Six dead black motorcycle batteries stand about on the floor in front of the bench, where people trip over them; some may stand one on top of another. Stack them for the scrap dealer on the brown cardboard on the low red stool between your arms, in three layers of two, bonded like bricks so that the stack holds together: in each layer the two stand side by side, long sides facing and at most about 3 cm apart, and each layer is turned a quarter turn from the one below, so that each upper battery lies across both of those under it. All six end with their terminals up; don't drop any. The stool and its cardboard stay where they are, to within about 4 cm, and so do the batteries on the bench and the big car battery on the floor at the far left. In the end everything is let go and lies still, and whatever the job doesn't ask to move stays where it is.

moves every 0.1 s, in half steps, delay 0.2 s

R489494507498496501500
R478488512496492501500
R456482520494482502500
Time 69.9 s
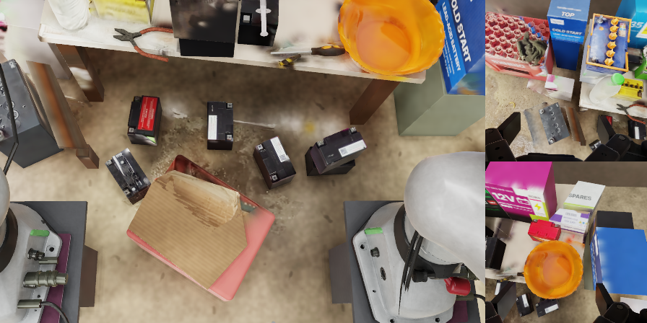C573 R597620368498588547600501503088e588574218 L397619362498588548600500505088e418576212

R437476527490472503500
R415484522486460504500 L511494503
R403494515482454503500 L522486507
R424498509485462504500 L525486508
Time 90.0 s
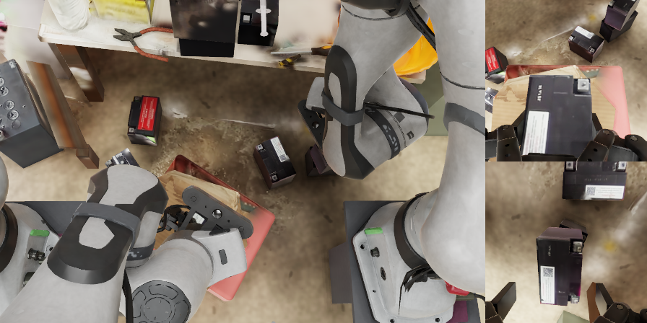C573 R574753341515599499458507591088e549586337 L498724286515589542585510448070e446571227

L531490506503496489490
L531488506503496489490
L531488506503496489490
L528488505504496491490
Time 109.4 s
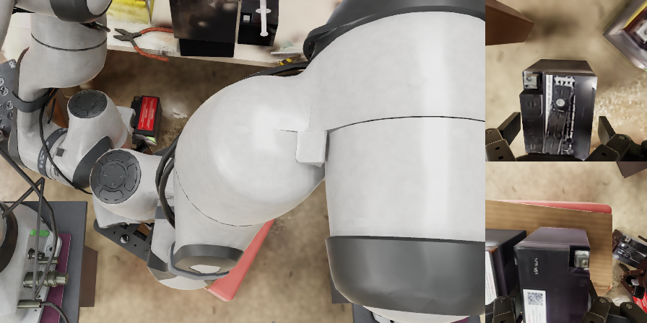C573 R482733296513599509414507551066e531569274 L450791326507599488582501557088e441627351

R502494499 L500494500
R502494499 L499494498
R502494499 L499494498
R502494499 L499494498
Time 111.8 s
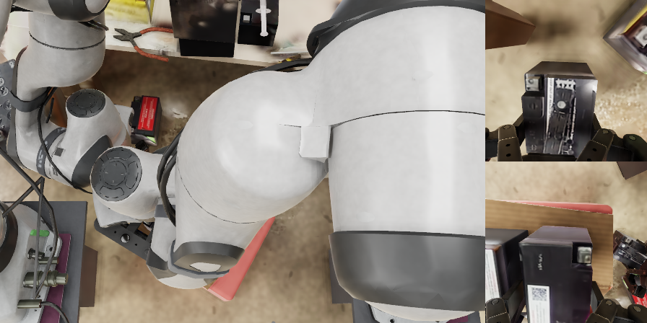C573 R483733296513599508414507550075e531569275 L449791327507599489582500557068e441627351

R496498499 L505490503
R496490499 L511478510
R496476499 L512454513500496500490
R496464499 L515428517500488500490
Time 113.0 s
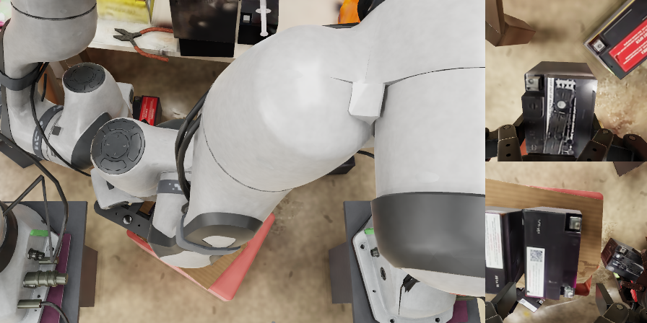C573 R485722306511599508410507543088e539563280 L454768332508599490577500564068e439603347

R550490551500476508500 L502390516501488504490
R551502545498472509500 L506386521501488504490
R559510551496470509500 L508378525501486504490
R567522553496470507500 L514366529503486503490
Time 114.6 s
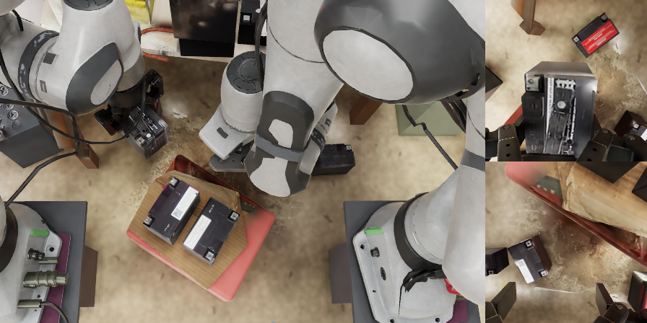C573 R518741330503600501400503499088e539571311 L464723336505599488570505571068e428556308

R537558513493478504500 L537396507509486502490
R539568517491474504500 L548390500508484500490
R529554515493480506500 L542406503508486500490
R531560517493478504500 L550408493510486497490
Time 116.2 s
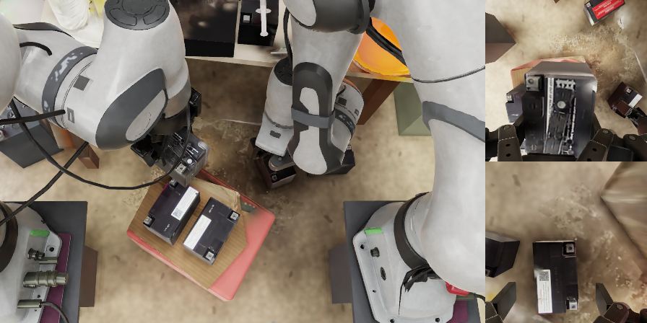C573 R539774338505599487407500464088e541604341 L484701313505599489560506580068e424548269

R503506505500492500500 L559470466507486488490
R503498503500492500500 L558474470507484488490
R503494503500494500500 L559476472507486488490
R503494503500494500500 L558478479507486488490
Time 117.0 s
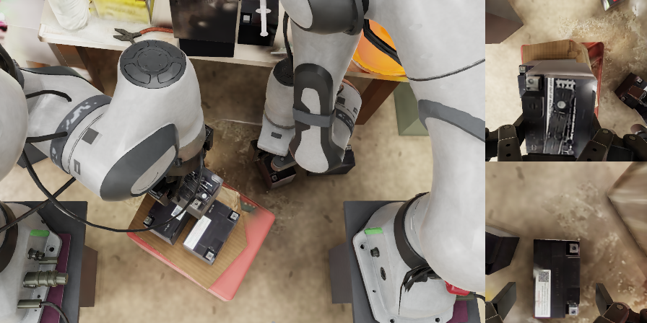C573 R540777338505599487409499459088e542607342 L489702300506599490556505583068e424548266

R500494500 L551488497505488488490
R498494501 L551488497506490490490
R498494501 L551488497504490491490
R500496500 L550482501503490489490
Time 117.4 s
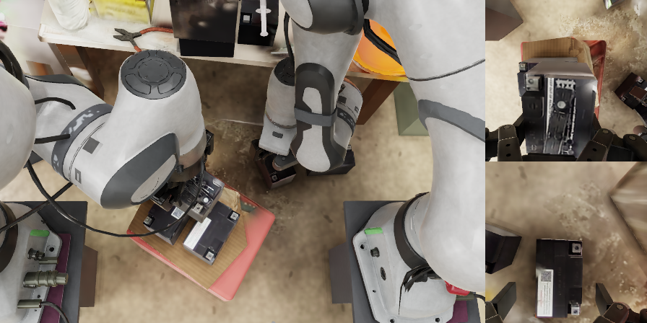C573 R540777339505599487409499459088e542606342 L490704299507599491554504584068e425548268

R499496498 L549478506503490489490
R501498496 L550474510505492488490
R501498496 L550472510505492488490
R501498496 L550470510505492488490
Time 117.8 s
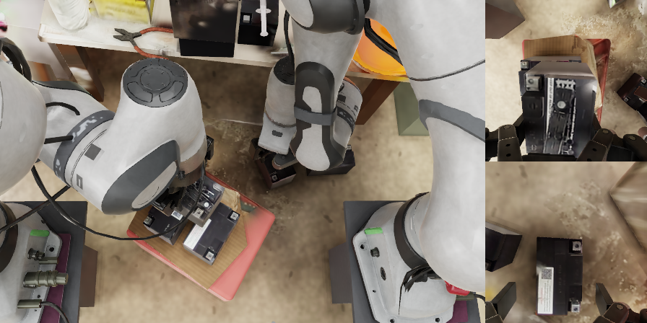C573 R540776339505599487409500459088e542606342 L490706298507599490553505584068e426548270

R501498496 L550470510505492488490
L545472507504494491490
L534476505502496493490
L520484505
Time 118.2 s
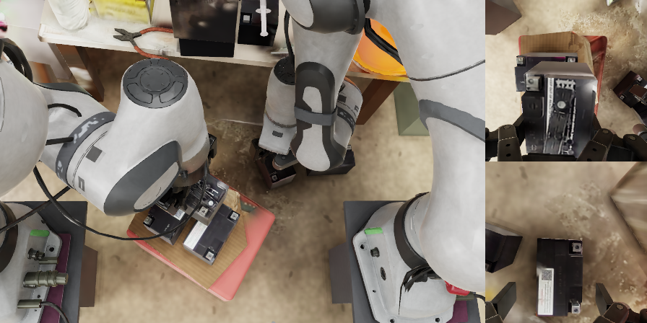C573 R540776339506599487409500459088e542606342 L494704298510599492552502586068e426548270

L505492503
L494498502
L492500500
L491502498
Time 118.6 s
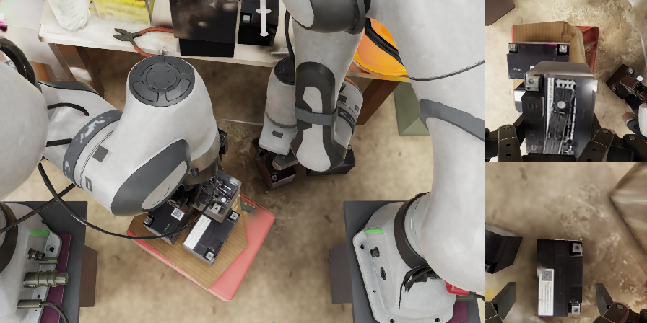C573 R540776339506599487409500459088e542606342 L497702299513599493551500586068e426548269

L491502498
L491502498
L492502500
L494502502
L497500503
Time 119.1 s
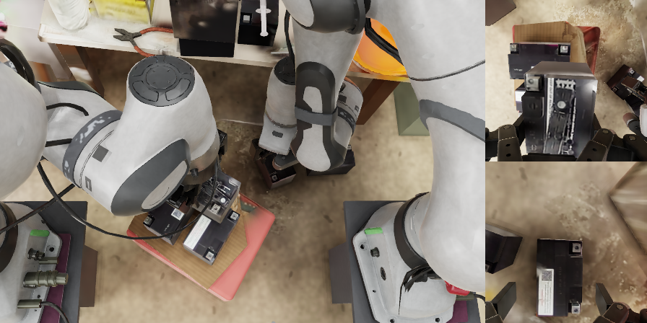C573 R540776339506599487409500459088e542606342 L497702299512599492551500586068e426548268

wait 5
R497512503 L500508500
R495524505500502500500 L499514498
R495540503 L501524498500498500490
R497556503 L501532498
R498566501 L506536498
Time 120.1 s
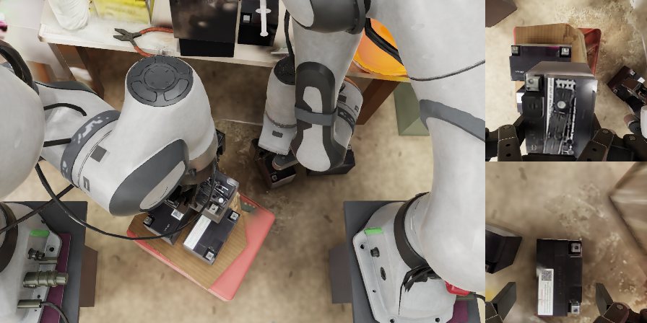C573 R540776339505599487409500460088e542607342 L496702299511599492551501586068e426548269

R500570500 L506538498
R498564501 L508536498
R496558501 L510532497
R494550502 L510528497
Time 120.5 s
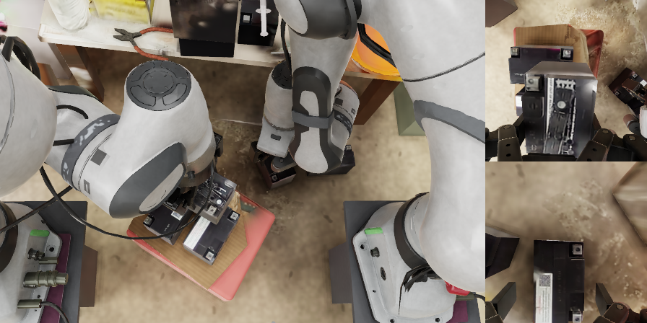C573 R541782338507599486409500460088e541611343 L495705299511599492550501587068e429548272

R494546502 L512526497
R497542503 L512524499
R497540503 L512524499
R497540503 L512524499
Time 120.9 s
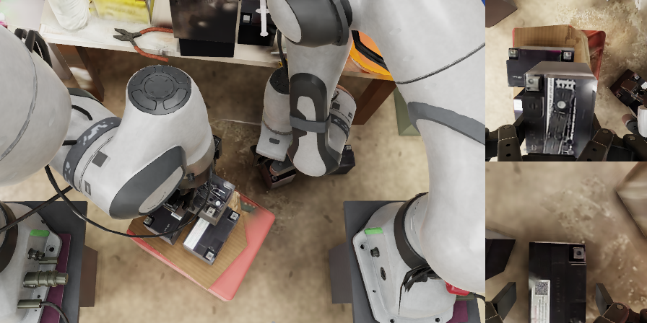C573 R541786338507599486409500459088e540616344 L495708299511599492550501587068e431549277

R497534503 L512520497
R497530505 L512518497
R497524505 L512514497
R497522505 L512512499
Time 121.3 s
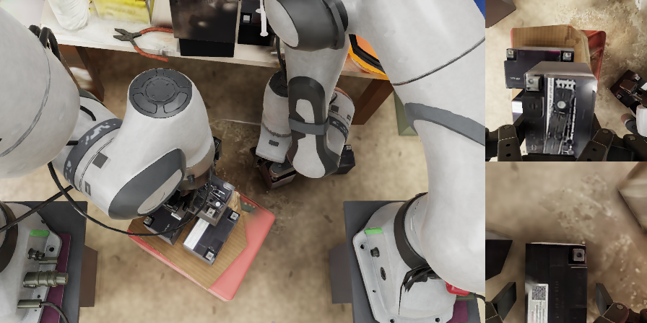C573 R541788337507599486409500459088e540618344 L495709298511599492550501587068e433549279

R497520505 L513510501
R499520504 L513510501
R499518502 L512510499
R501514502 L510508497
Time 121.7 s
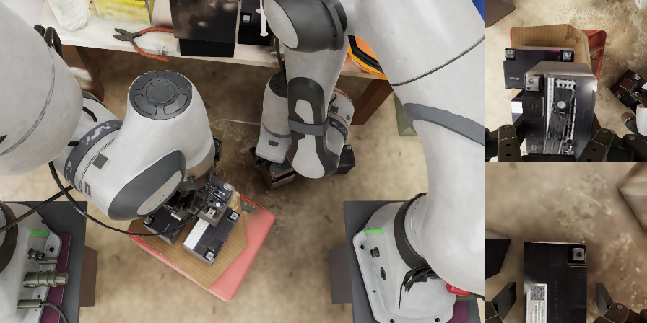C573 R540789338506599486408500460088e539619344 L495710299511599493550500587068e434550280

R501508502 L507504496
R501502504 L506500498
R503498503
R503496503
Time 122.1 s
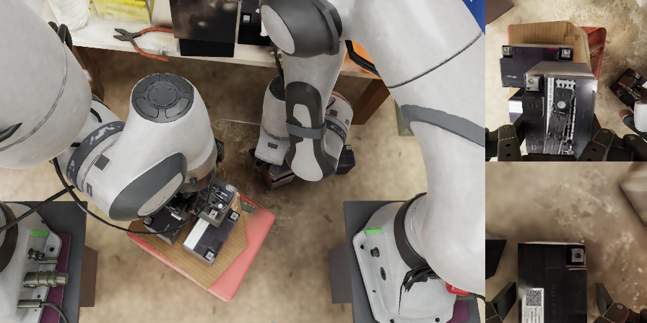C573 R540792338505599487408500461088e539622344 L496711298512599492550501587068e435550283

R502496501 L499498502
R502496499 L496498501
R500496500 L496498501
R500496500 L496498501
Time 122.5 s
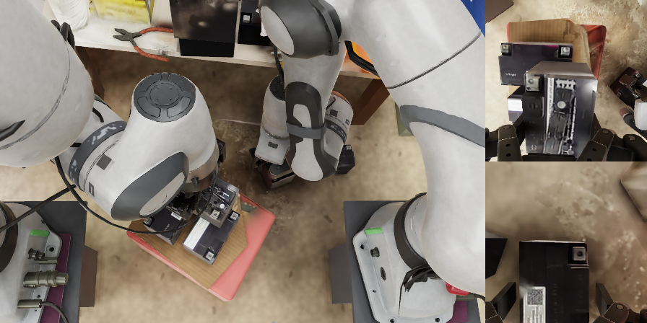C573 R540792338505599487408500461088e539622344 L497711298512599492550501587068e435550283

R500496500 L496498501
R500496500 L496498501
R500496500 L496498501
R500496500 L496500501
R500496500 L496502501
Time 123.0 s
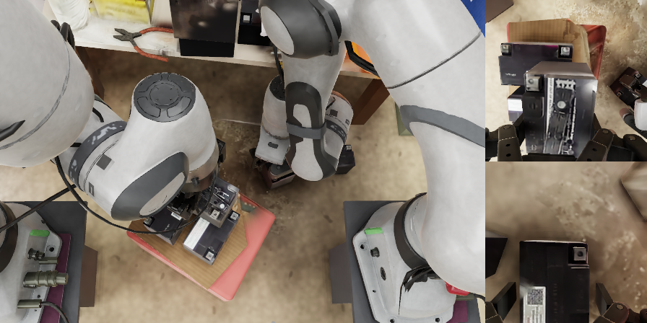C573 R540792338505599487408500460088e539622344 L497711298512599492550501587068e435550283

R500496500 L496504501
R500496500 L496504501
R501496498 L496506501
R501496498 L496508501
R503498497499502498460 L496508501502500499514
R503498497499502498460 L496508499500498500509
R501498498499502498460 L495508497500498500509
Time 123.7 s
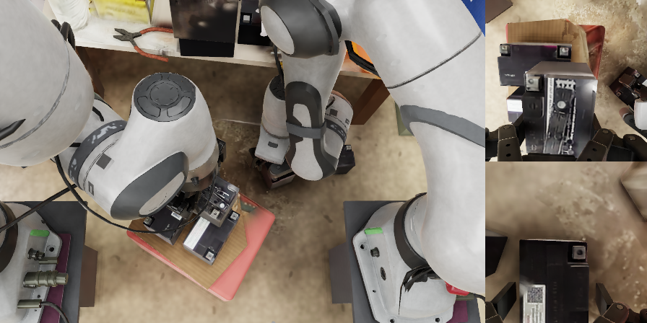C573 R540791338505599487408500460085e539622344 L497711299512599493550500586068e435550283

R501498498499502498460 L492510492
R502500499499502498460 L488516487
R502500499499502498460 L486516485495500505500
R502500499499502498460 L488516485495500505500
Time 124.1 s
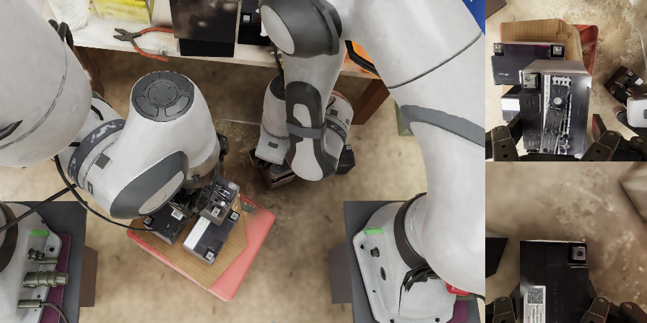C573 R540791338505599487408500460065e539621344 L498710300514599495550498587076e435550283

R502500499499502498460 L488514487
L491512490
L494508493
L499504496
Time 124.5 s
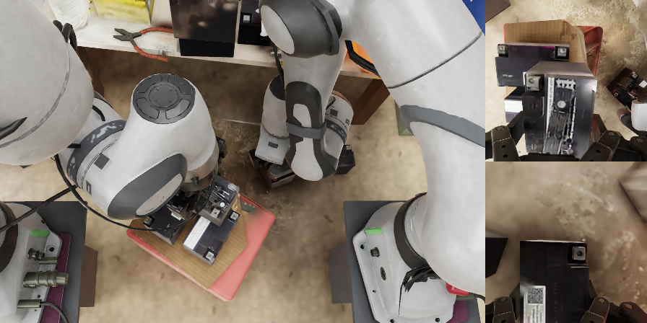C573 R540791338505599487408500460065e539621344 L497712299512599493550500587076e436550284

hold
R497490505 L502494501
R490480511 L502490501
R486460516500494500490 L502484501
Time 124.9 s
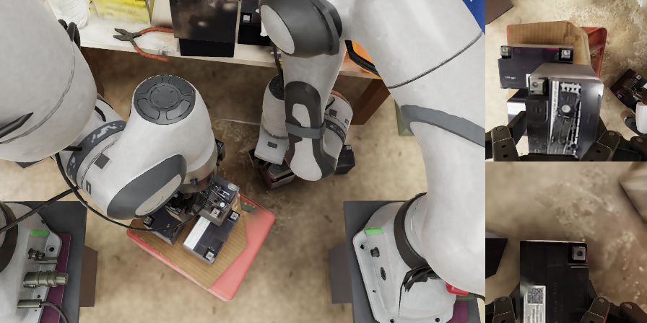C573 R540791338506599487408500461065e539621343 L496712298511599493550501587076e436551285

R483442521501488502490 L502476501
R479414524502482501490 L502462499
R477388523503478503490 L502450499
R481394515503480503490 L504452499
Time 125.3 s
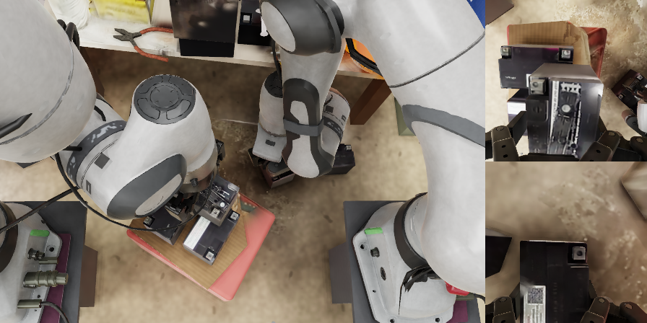C573 R540789340509599487409503459065e539617343 L496712298511599493549501587076e435550283

R482378511502478501490 L498444509502512499500
R483368506502478501490 L492436517503522503500
R482364503504478501490 L475436540503530505512
R480362501504480501490 L463436563504534507512
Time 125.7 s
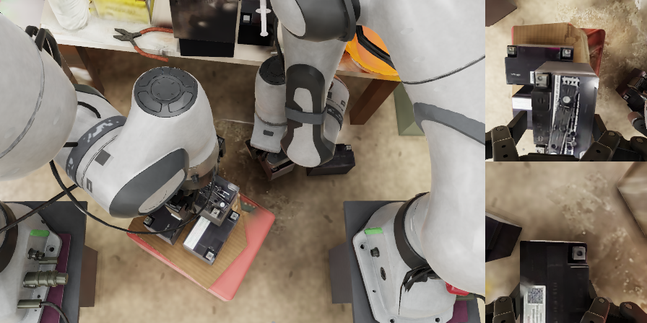C573 R538777342511599488412504453065e540605341 L496706298509599492551502586076e430549275

R478362502504480501490 L451440581504536507509
R482392501505484503490 L459456566503528505500
R480396501505484503490 L455468565503526505500
R480398501505486503490 L451476565502528508500
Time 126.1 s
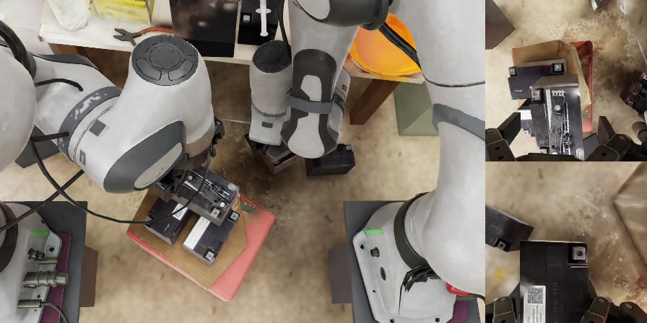C573 R536763341514598490415507448065e543592336 L490699307505600493563502578088e423548267

R478392502505484503490 L441480573503530510500
R476404504505486505490 L450484561502524508500
R473398507505486505490 L446490564502524508500
R475394508505486505490 L442498563503526510500
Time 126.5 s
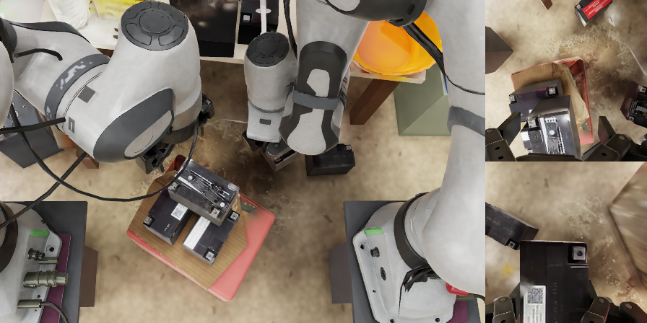C573 R535753340516598491417509445065e547581331 L483697316501600495571503570088e422548266

R473386507505486505490 L434502571503528510500
R476402512506488507490 L446502555500522508500
R476398510508490506490 L444514554500522508500
R473396509507490504490 L439524553503526510500
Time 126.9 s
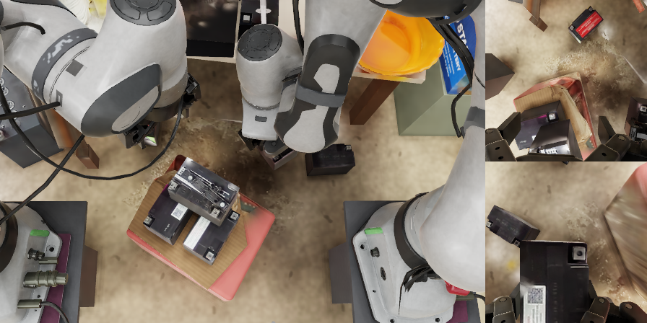C573 R532743338518598492419510442065e552572326 L476697325496600498578504563088e422548268

R470388504507488504490 L433534561503528512500
R471406509507488504490 L452528548502522506500
R470400510510488506490 L461532541501518504500
R467394509510488506490 L466536538503520503500
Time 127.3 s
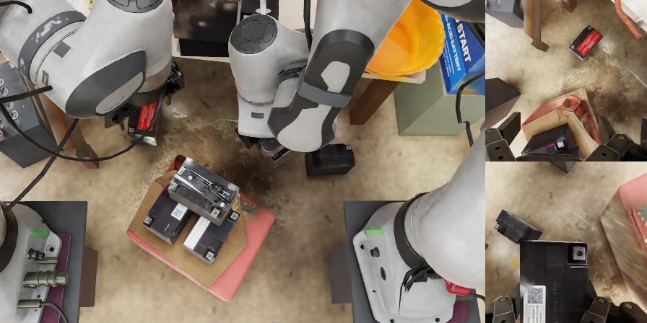C573 R530733335520598493420511441065e558564319 L467700333490599501583508555088e423547272

R465390507510488506490 L464536538505520503500
R460382504510488506490 L469536533505516503500
R457378503512488505490 L476536525502512501500
R458382505512488505490 L482532519502510501500
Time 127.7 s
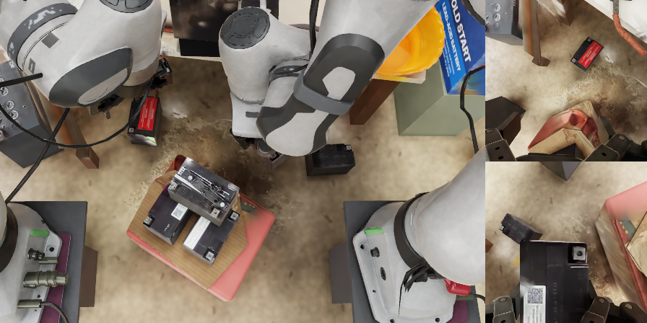C573 R527723331521598493422512439065e563557309 L461705338487599504588510547088e425548280

R455380501514486505490 L488528516502508499500
R452380500514486505490 L490526517502506499500
R449386501514486505490 L494524516502506499500
R443386494512486505490 L496524517504506499500
